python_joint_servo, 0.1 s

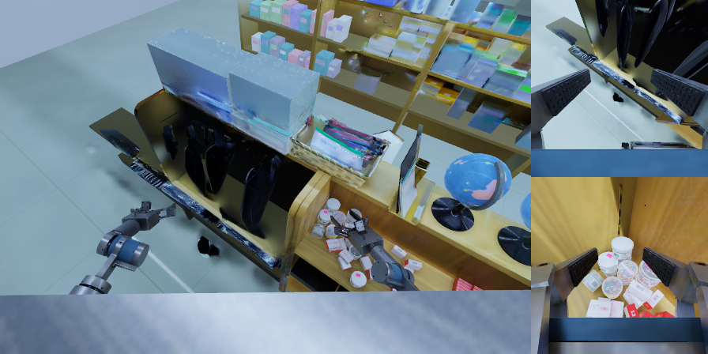R joints 107 -74 -122 -51 -119 1 141, 558 -311 153, 85 21 -49, 28 -96 6, 75. L joints -81 -91 102 -89 20 35 -23, 570 399 218, 73 1 -68, 2 -100 0, 92. Torso joints 364. Base. Camera 51 -3 1063, 61 0 -79, -1 -100 -1
right.servo_j([1.860, -1.293, -2.121, -0.888, -2.077, 0.015, 2.455])
right.gripper.move(0.075)
left.servo_j([-1.412, -1.592, 1.777, -1.554, 0.342, 0.616, -0.397])
left.gripper.move(0.092)
torso.move(0.364)
base.move(0.000, 0.000, 0.000)

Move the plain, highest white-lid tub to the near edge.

right.servo_j([2.012, -1.225, -2.369, -0.858, -1.553, 0.043, 2.142])
right.gripper.move(0.077)
left.servo_j([-1.412, -1.593, 1.775, -1.590, 0.329, 0.645, -0.378])
torso.move(0.354)
